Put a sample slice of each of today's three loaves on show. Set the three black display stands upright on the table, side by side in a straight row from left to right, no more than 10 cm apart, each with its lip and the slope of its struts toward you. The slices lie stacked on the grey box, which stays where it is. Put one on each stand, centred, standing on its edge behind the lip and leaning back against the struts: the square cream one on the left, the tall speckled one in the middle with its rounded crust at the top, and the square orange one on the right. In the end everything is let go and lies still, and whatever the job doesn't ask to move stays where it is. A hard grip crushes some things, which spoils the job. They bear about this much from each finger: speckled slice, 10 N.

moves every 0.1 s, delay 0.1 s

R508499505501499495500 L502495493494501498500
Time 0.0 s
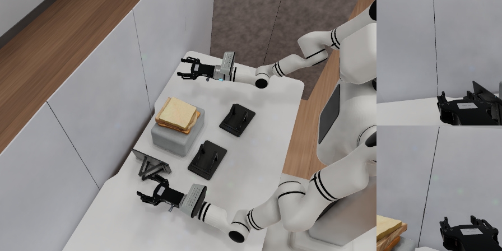C555 R485713472403504523522478595062e606674451 L456729351411511544544504590062e556672315

R515497509503498490500 L505489485488502497500
R536492520504497482474 L509472479481504495474e427419501
R528494514503497487474 L510469482482503496474e448429503
R538488514502495484485e532523454 L520464476475505493484e459417509
R552495510507492474500 L539469485467510489500
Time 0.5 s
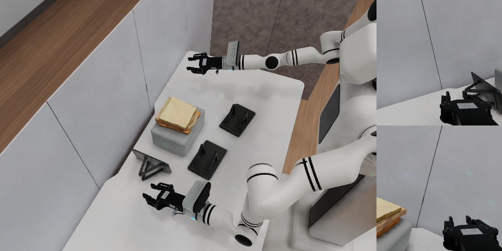C555 R494711476405524518510467594038e624677456 L463724343415532543551524583037e535647317

R573502512508492466500e524508483 L550471498465513489500
R582509507510491463500e523494518 L556483518467517487500
R576506496510488465500 L556492527467519486500
R560508481509484469500 L553499537469522486500
R550511471507482471500 L551505543471524485500
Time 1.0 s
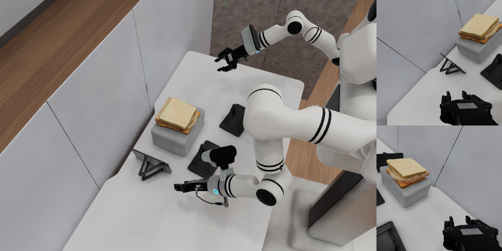C555 R526714473429570507470461587037e631678456 L491717347439574530578549539036e532608338

R540517462504481472500 L546510546473527484500
R531521458503481473500 L542513550475529482500
R515525453501480473500 L535517550479529482500
R502515472500488485500e464486505 L515509531489518490500
R497515470499488485500e459485498 L512512526490515490500
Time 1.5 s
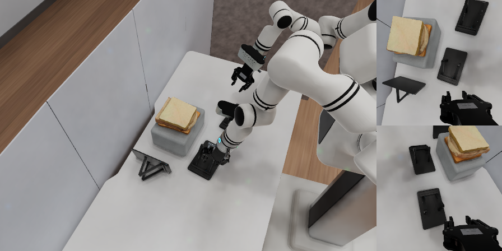C555 R543725453470595494429482568037e614669466 L513724370477596513594526478036e544593351

R501513482500492488500 L513511519490513490500
R493509480499492491500 L511511527493511489500
R492514481498491488500 L512519527490516486500
R493509483498494492500 L512514522495509489500
R497503494 L508507506498501495500
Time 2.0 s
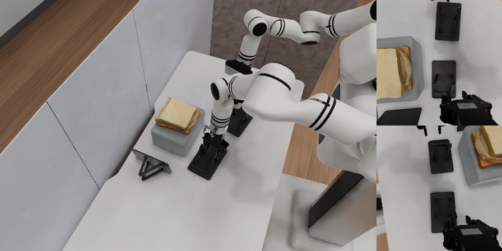C555 R540731443491599489417499556037e599663463 L517730384497600501587503450036e536608347

L502502500
L502501502
hold
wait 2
R500505499 L501505500
R500511498 L500511500
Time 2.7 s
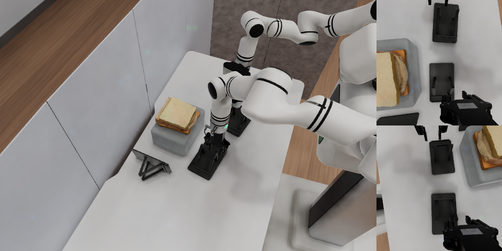C555 R540732442492599488417500556037e597662461 L518732384500600500586500449036e536613348

R501522497 L499522500
R501529496 L499530500500500499500
R502525496 L500526499
R501517497 L501518499
R501508499500500500463 L501508500500500500463
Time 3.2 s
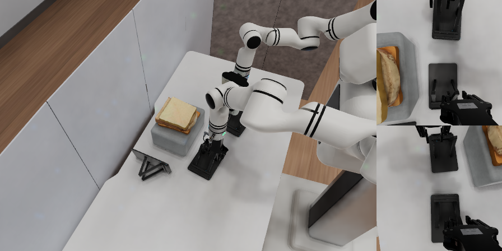C555 R540743440492599488417500556037e598665459 L518743385501600500586500450036e536622350

R501503500500500500463 L501502499500500500463
R500494501500500500478 L499493500500500500478
R500486501500500500492 L499486499500500500491
R499481501500500501491 L498482501500500501491
R499481501500500501491 L499482501501500500491
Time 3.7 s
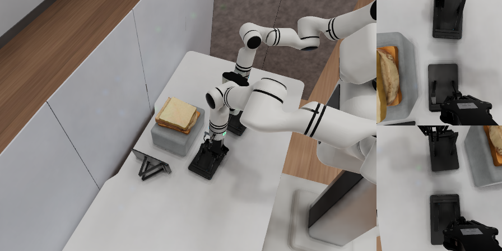C555 R540740440492599489417500555010e598665459 L519740384501600500586499450009e536621349

R499489501 L498488501
R498495501 L498495500
R500498501
hold
hold
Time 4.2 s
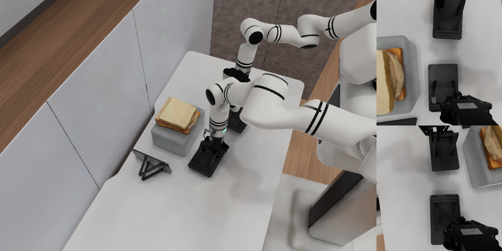C555 R540737440492599489416500555010e598664460 L518737384501600500586499450009e535616349

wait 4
R504500497500493500491 L502491500500493500491
R509499494500486500491 L503483499499486500491
R519499489500471499491 L510468494499472501491
R527499485501459499491 L520456489499460501491
R530499484501456500491 L532462484500457501491
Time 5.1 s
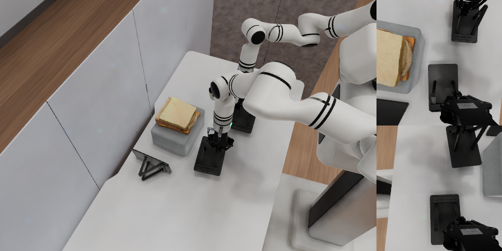C555 R546736436496599486403500525010e598664461 L523727383501600500598499482009e538607349

R531500483500454500491 L541473481500455501491
R531500483501454500491 L548495476499456500491
R531500482501454500491 L546511478500456501491
R530502482500454500491e494491504 L538531479499456501491
R529503483500454500491e492491503 L527544485498456501491
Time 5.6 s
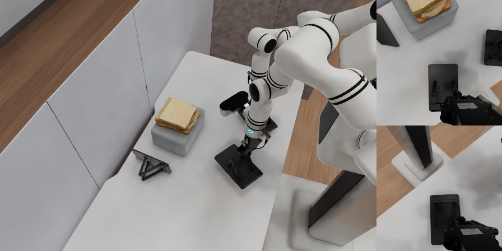C555 R562736426508599488419500442010e599662463 L545723373501600501576499565009e550589355

R523507488501460500491 L515545490499465501491
R519512488501467500491 L508541493499475500491
R510515492500482500491 L502530497499487500491
R503515495500494500491 L500520498500496500491
R500511499 L499510499
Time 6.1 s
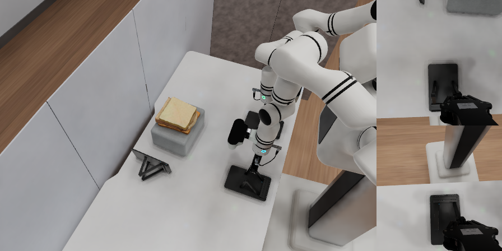C555 R572742421513599495462500407010e597661462 L552743370501600500537500593009e554604367

R501507499 L499505498
R500503500 L499495499500500500525
L499488499499500500525
R500495500500499500525 L494474500500500502519
R499488500500499500525 L490464501502500503500
